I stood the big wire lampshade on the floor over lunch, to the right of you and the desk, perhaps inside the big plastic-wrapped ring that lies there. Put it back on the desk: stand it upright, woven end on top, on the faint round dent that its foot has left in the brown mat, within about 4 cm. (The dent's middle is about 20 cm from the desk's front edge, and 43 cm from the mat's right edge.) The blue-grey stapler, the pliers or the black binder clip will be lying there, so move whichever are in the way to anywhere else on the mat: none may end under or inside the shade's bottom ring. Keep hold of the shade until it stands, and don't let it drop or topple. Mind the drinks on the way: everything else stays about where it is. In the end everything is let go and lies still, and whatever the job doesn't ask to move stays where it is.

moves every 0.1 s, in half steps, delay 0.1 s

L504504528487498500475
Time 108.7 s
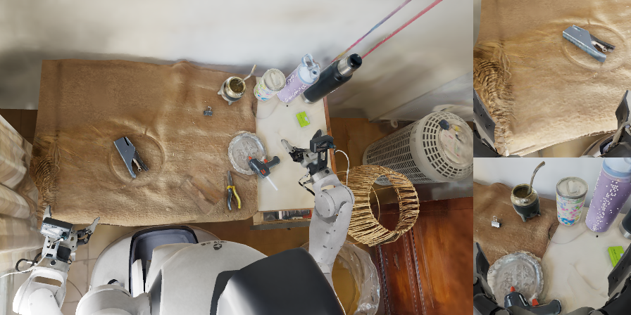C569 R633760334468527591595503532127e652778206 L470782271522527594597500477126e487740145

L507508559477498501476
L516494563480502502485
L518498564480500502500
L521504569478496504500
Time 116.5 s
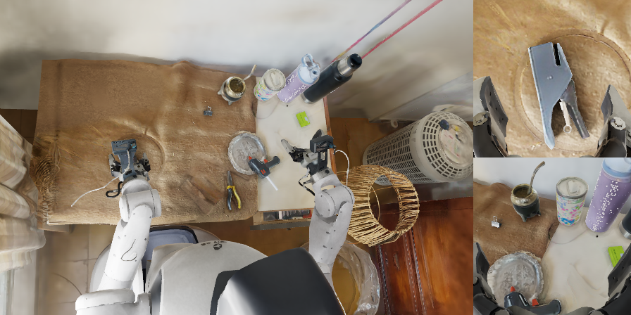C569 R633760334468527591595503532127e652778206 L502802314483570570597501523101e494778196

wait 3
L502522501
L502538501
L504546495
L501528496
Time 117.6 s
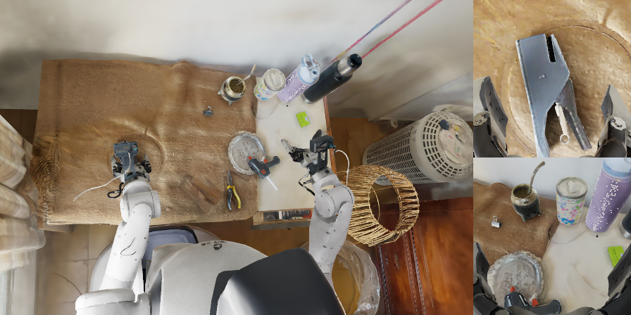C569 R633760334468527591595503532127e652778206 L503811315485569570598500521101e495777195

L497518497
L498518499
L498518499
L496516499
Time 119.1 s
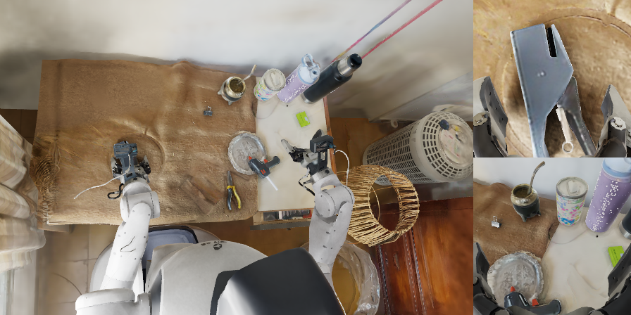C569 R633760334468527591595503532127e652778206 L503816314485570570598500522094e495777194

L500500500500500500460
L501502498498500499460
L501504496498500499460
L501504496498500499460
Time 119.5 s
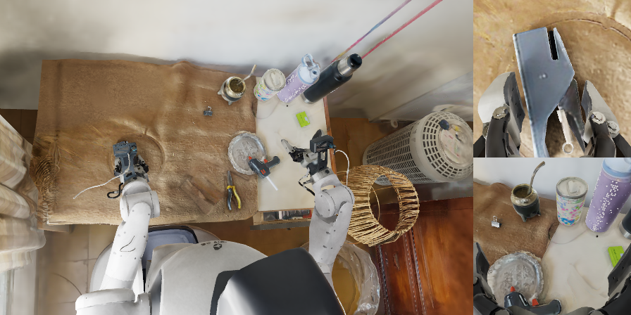C569 R633760334468527591595503532127e652778206 L503815315484569570598500522061e495777194

L501504498498500499460
L485470487498504499490
L472434477498508499490
L448442472504512501460
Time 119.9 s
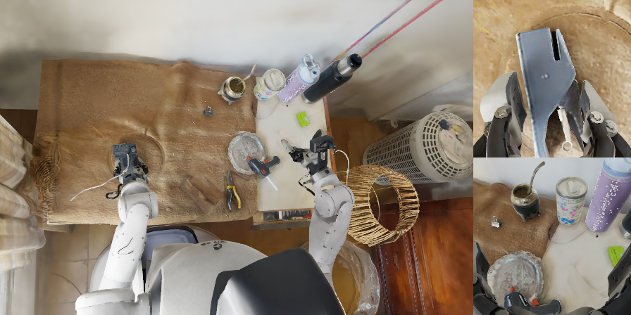C569 R633760334468527591595503532127e652778206 L502812312487572568598499519049e493777193

L439468467506514502460
L433490461503512505477
L500500500500500500492
L500500500500500500500
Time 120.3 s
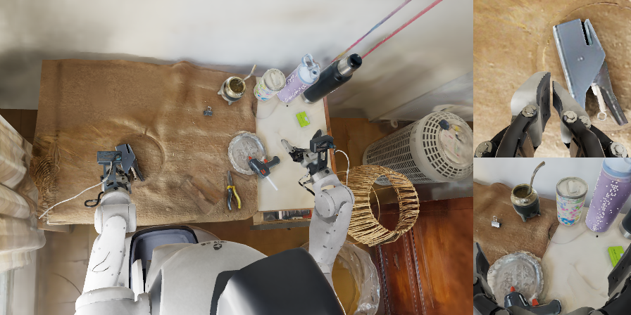C569 R633760334468527591595503532127e652778206 L493808306492571569599499512000e485774185

L504492499503506497500
L482492499
L496490505
L498490506
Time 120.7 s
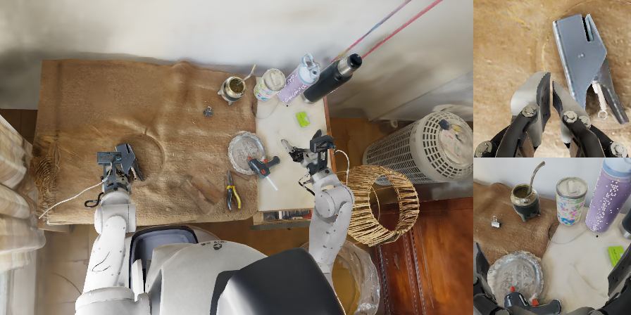C569 R633760334468527591595503532127e652778206 L493809305494572569599498511000e485774185

L498490506
L514482515503498503540
L527476523503498503540
L537478522504498501540
L521486513502498501540
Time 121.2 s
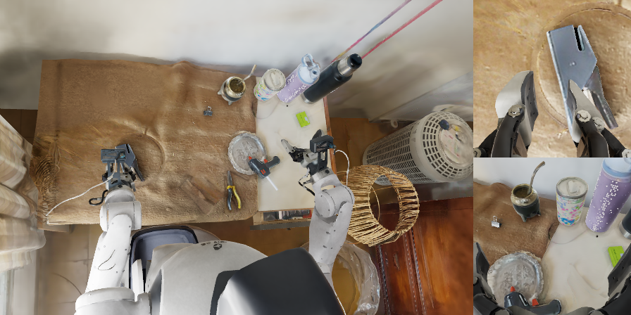C569 R633760334468527591595503532127e652778206 L496806308491571570599500512036e486775188

L520492510501500498540
L517490513502498501540
L517490512502498501528
L516490509502500501514
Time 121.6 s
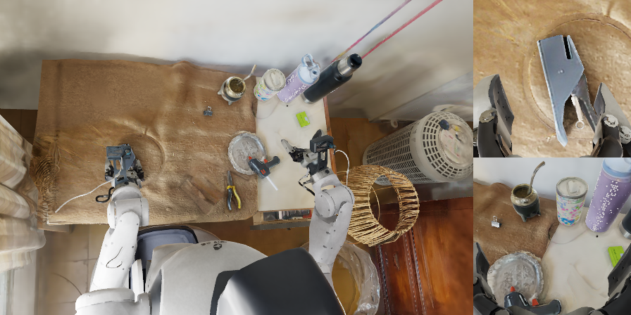C569 R633760334468527591595503532127e652778206 L499804310490570571599500514092e488776191

L512492508
L514492508
L512494508
L512492508502498501500
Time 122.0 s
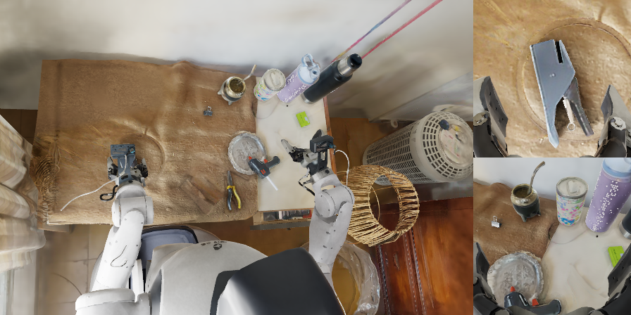C569 R633760334468527591595503532127e652778206 L501803311490570571599500514101e490777192

L509494505
L508498502
hold
hold
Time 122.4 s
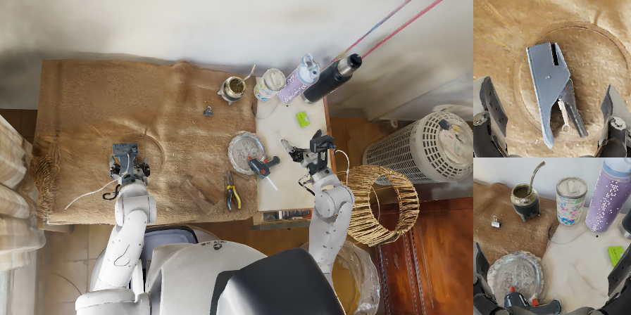C569 R633760334468527591595503532127e652778206 L503802312489569571599501515101e490777193

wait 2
L501520502
L501536502
L501544498496500499500
L501526498
L501520498
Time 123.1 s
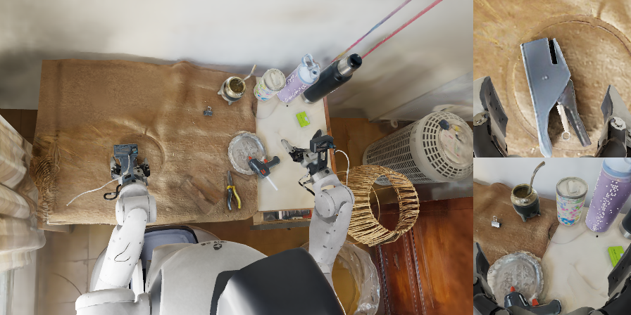C569 R633760334468527591595503532127e652778206 L503808312489570571599501514101e491777193

L500520500
L499524498
L498518499
L498516499
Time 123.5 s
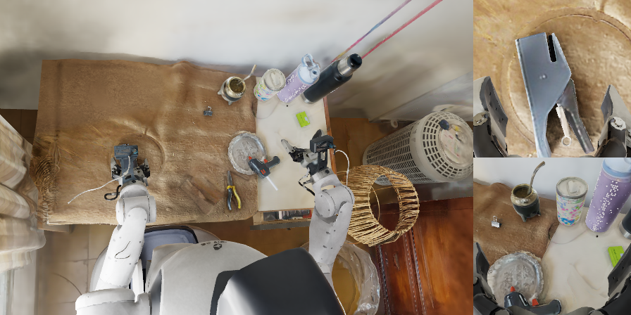C569 R633760334468527591595503532127e652778206 L503812312489570571599501514101e491777192

L498514499
L499514498498500499500
L498514499
L498510499
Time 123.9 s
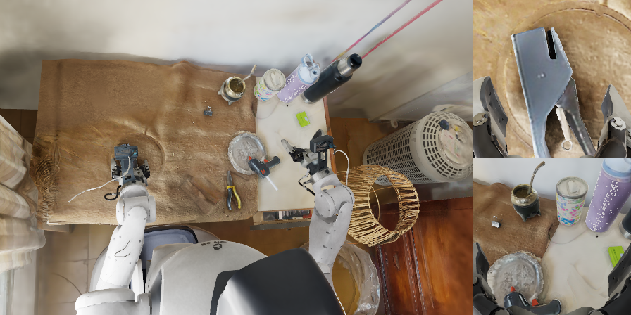C569 R633760334468527591595503532127e652778206 L503815312489570570599501514101e491777192

L498504499
hold
hold
hold
L498500499500500500460
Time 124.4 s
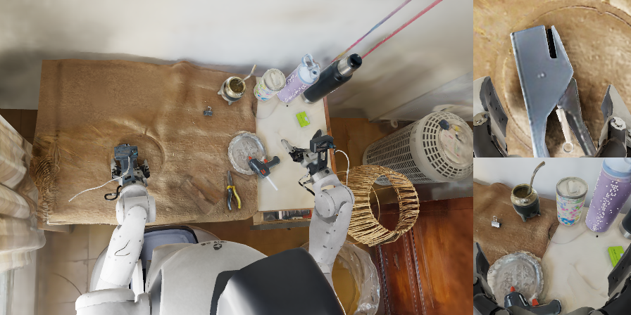C569 R633760334468527591595503532127e652778206 L503815312489570570599501514101e491777192

L498500499500500500460
L500500500500500500460
L500502500498500499460
L500502500498500499460
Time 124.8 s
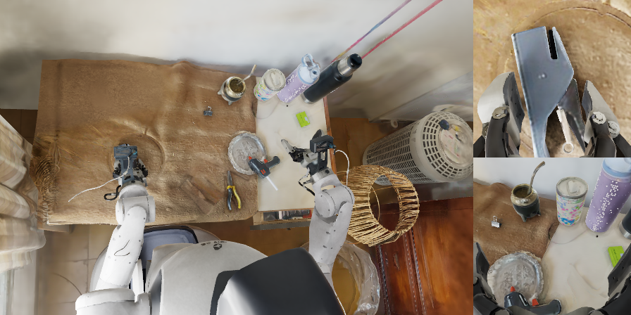C569 R633760334468527591595503532127e652778206 L503815312489570571599501514062e491777192

L501502498500500500460
L501502498500500500460
L486468492
L471434485
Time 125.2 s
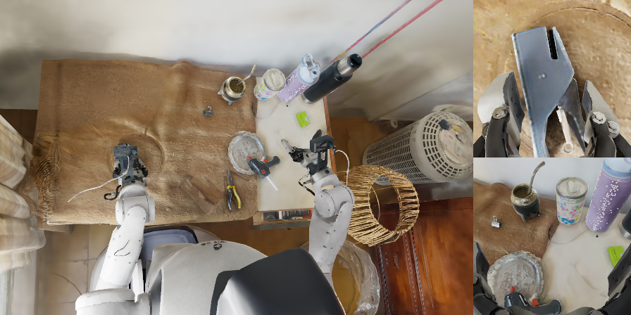C569 R633760334468527591595503532127e652778206 L503815312490571570599500514060e491776191

L448444480504500501460
L435474472504500501461
L435494468499498502477
L500500500500500500493
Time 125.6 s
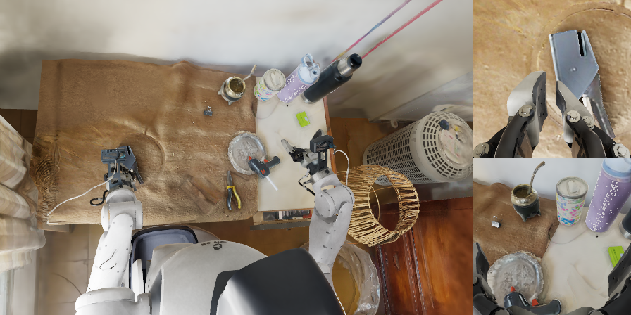C569 R633760334468527591595503532127e652778206 L494808306491571570599500514004e486775187

L500500500
L499498496
L485496495
L497494503
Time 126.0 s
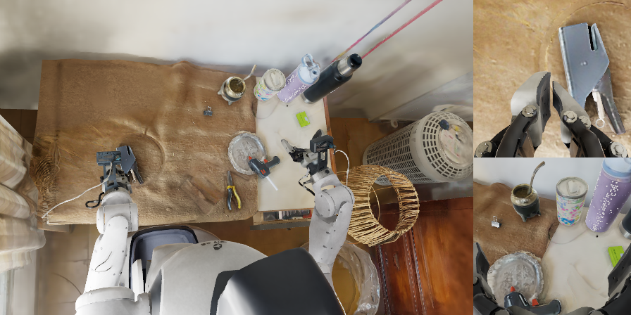C569 R633760334468527591595503532127e652778206 L493808305491572569599499514000e485774185

L497494503
L498496501
hold
hold
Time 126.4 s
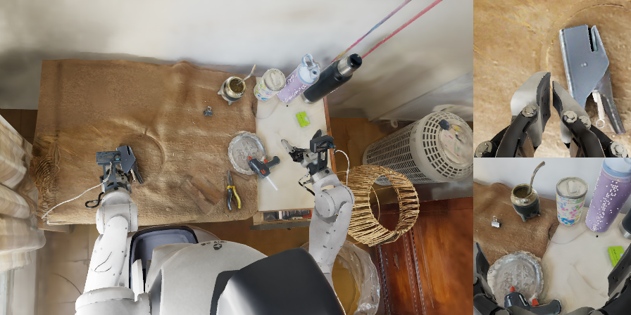C569 R633760334468527591595503532127e652778206 L492808305491571570599499514000e485774186

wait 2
L517492507500488500540
L529486513500478500540
L546486514501482498540
L531494509501492498540
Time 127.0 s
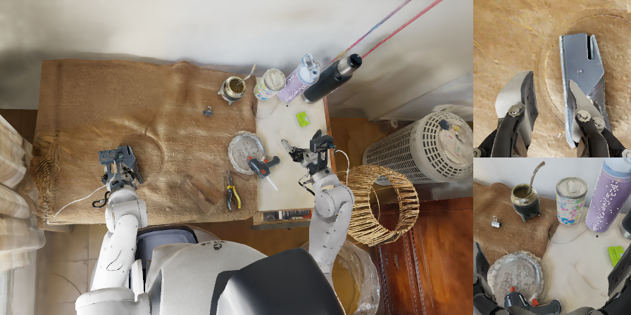C569 R633760334468527591595503532127e652778206 L494805307482571569597501524036e490775188

L525496508501494498540
L519494506500490500533
L525494506501490498516
L522496505501492498505
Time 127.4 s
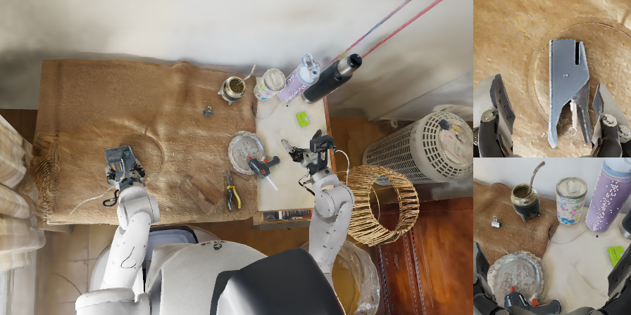C569 R633760334468527591595503532127e652778206 L498804308477570568595501531087e495777191

L520498504499494498500
L517498505498494499500
L517496505500494500500
L517496505501494498500
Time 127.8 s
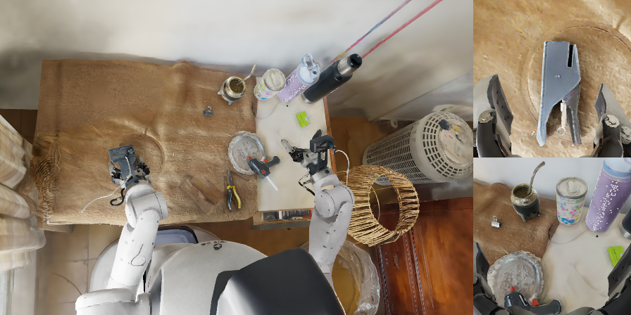C569 R633760334468527591595503532127e652778206 L500803309474570566593501536089e498777194

L512500502
L508502500
L504502499
L504502499
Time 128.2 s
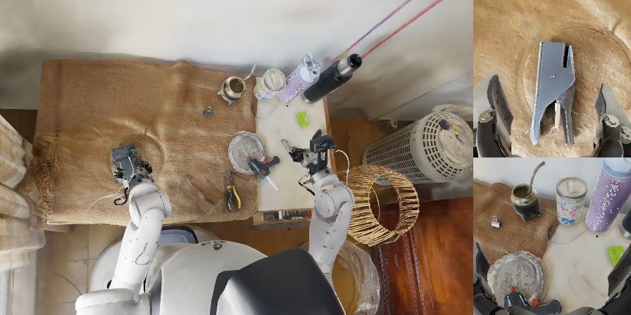C569 R633760334468527591595503532127e652778206 L502802310473570566592500538089e500777195

L504502499
hold
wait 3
L502520501
L502538501
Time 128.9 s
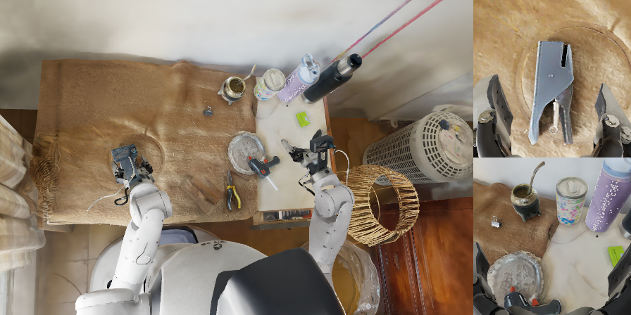C569 R633760334468527591595503532127e652778206 L502803310473570566592500538089e500777195

L501544496
L499526498
L496520499
L496520501
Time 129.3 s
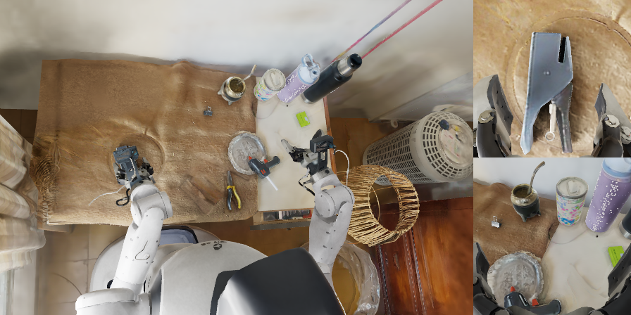C569 R633760334468527591595503532127e652778206 L503809310473570566593500538089e500777194

L496522499
L496518499
L496516499
L496516499
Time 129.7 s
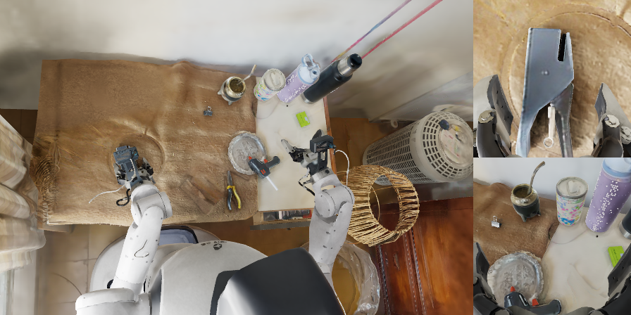C569 R633760334468527591595503532127e652778206 L504813310473570566593500538089e500777193

L496516499
L496514499
L496510499
L496504499
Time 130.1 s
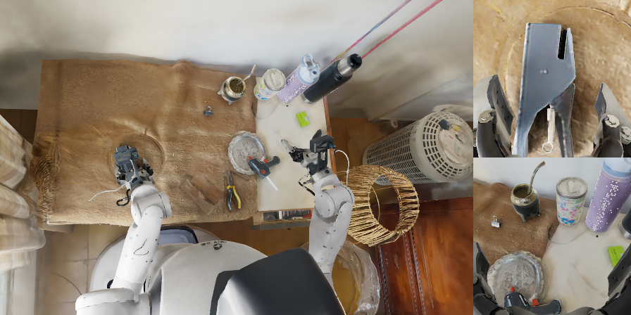C569 R633760334468527591595503532127e652778206 L504815310473570566593500538089e500777193

L496502499
L496502499
L496502499
L496500499
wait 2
L498500499498500499460
L498500499498500499460
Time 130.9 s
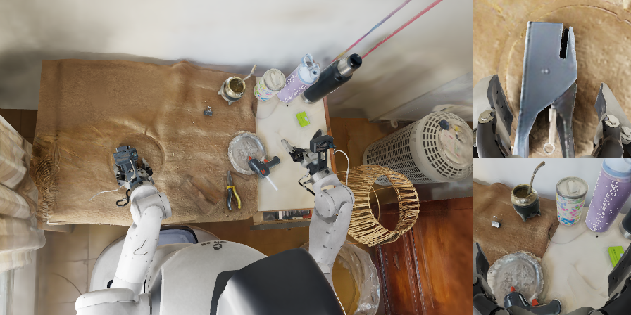C569 R633760334468527591595503532127e652778206 L503815310473570566592500538083e500777193

L500502500500500500460
L502504499500502500460
L503504497498502499460
L501504496498500499460
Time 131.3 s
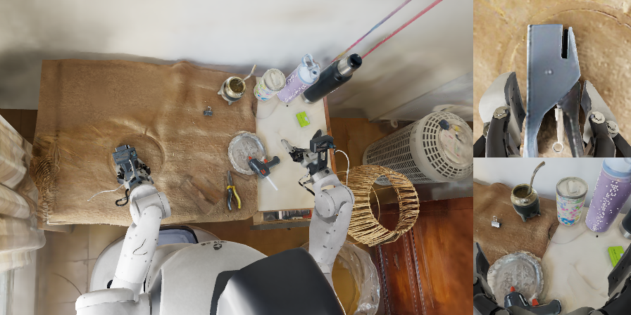C569 R633760334468527591595503532127e652778206 L503815310473570566593500538060e500777193

L486470492
L471436485
L448440484
L434464482506500502490
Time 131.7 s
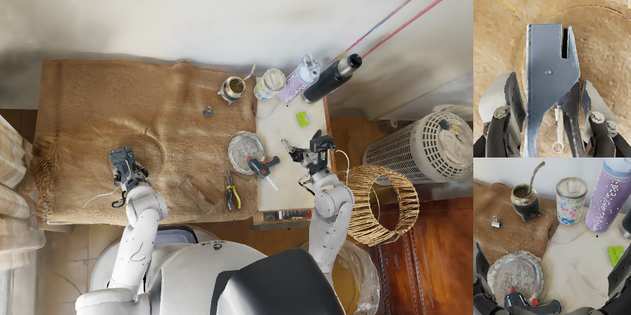C569 R633760334468527591595503532127e652778206 L500810307474572564593500537060e498776191

L436488478
L433486480
L434486478
L434486478e485486466
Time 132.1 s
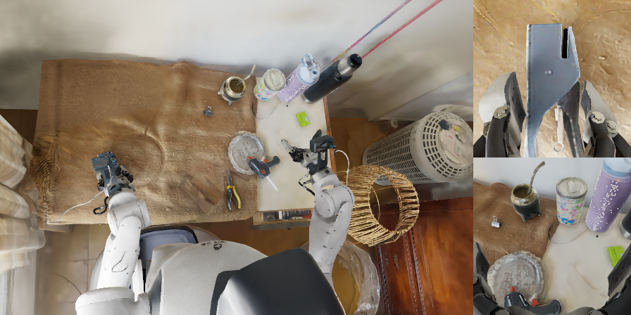C569 R633760334468527591595503532127e652778206 L488809302474572564593500537060e492775185

L446498484e494488471
L459508490
L469510493
L476508495
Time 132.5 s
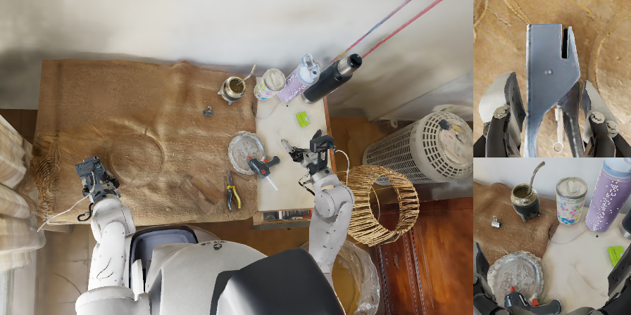C569 R633760334468527591595503532127e652778206 L479810298474572565593500537060e490772180

L485500500
L493502502
L494502505
L494506505
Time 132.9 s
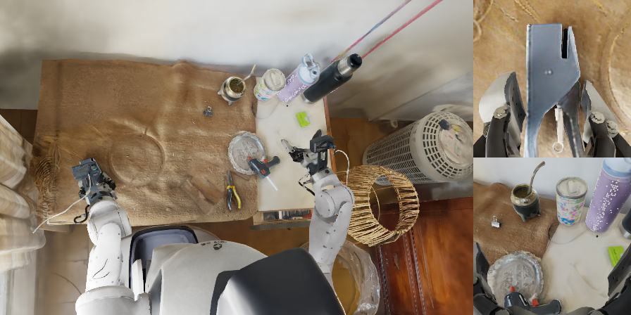C569 R633760334468527591595503532127e652778206 L476813297474572564593500538060e489772178

L496504505
L496504505
L498504506
L498502506
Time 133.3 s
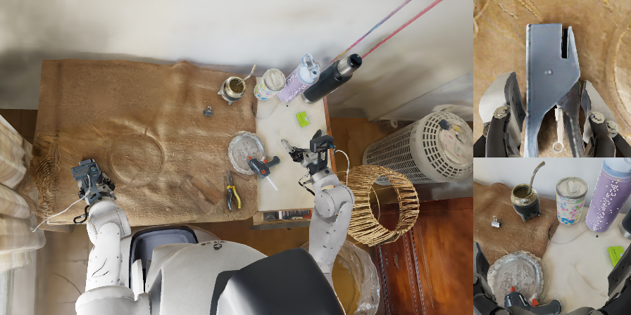C569 R633760334468527591595503532127e652778206 L476815297473571565593501537060e489771178

hold
hold
hold
hold
L500502500500500500526
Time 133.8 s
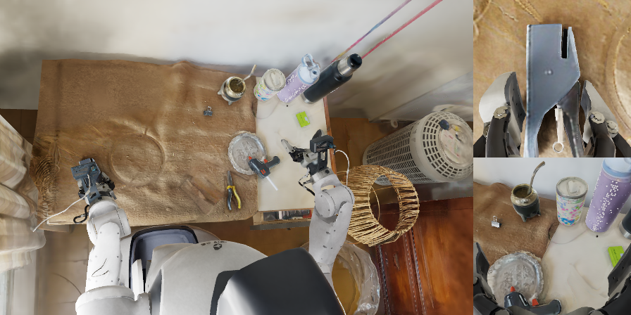C569 R633760334468527591595503532127e652778206 L476815298473571566593501537060e489772178

L500502500500500500526
L500500500500498500521
L499498502502498501505
hold
